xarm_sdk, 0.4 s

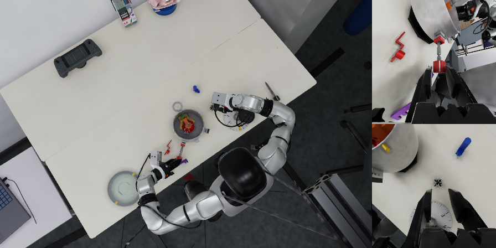R 299 -146 60, 38 34 -86, 69 -72 2, 30. L 203 134 63, 4 -89 -45, -47 -41 78, 24. Camera 76 163 1440, 17 -10 -98, -56 -83 -1
right.set_servo_cartesian([299.2, -145.5, 60.3, 178.9, -30.7, 44.4])
right.set_gripper_position(308)
left.set_servo_cartesian([203.0, 133.9, 62.9, 120.1, -26.0, -11.6])
left.set_gripper_position(246)

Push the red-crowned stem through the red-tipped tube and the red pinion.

right.set_servo_cartesian([299.0, -145.7, 60.2, 179.0, -30.6, 44.4])
right.set_gripper_position(302)
left.set_servo_cartesian([212.8, 121.4, 62.7, 119.8, -26.1, -11.6])
left.set_gripper_position(132)
